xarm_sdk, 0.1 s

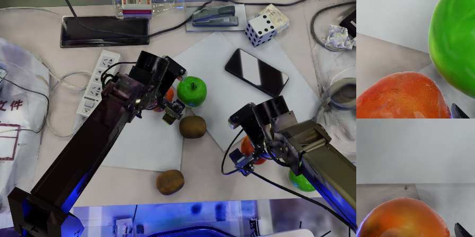R 290 -244 35, 15 4 -99, 44 -90 3, 83. L 467 -28 38, 31 -21 -93, -75 -66 -10, 83. Camera 189 -33 756, 28 -5 -96, -17 -98 0
right.set_servo_cartesian([290.1, -243.8, 35.4, 178.0, -8.8, 26.7])
right.set_gripper_position(846)
left.set_servo_cartesian([467.2, -28.0, 38.0, -174.1, -21.4, -50.7])
left.set_gripper_position(846)

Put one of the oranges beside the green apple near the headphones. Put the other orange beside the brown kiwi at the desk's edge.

right.set_servo_cartesian([290.2, -243.5, 35.3, 178.0, -8.8, 26.7])
right.set_gripper_position(809)
left.set_servo_cartesian([467.3, -28.2, 38.0, -174.0, -21.4, -50.7])
left.set_gripper_position(809)
